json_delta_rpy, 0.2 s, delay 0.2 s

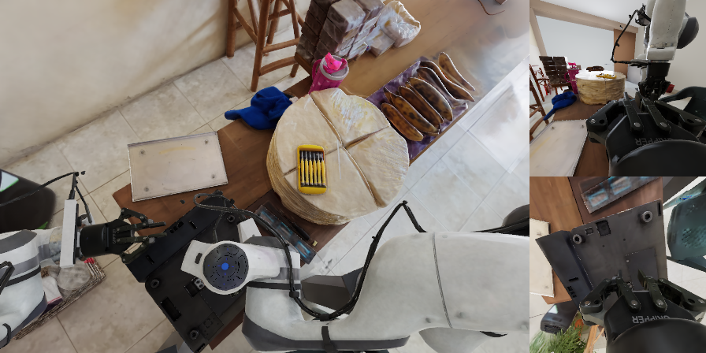R 232 91 154, 1 -1 -100, -99 -13 -1, 40. L 368 218 245, -13 -99 0, -99 13 0, 21. Camera 224 100 914, 28 -25 -93, -32 -93 15

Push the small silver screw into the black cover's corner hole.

{"right": {"position": {"x": 0.2, "y": -0.5, "z": -0.5}, "rotation": {"roll": -0.1, "pitch": 0.2, "yaw": 0.1}}, "left": {"grip": 0.25}}
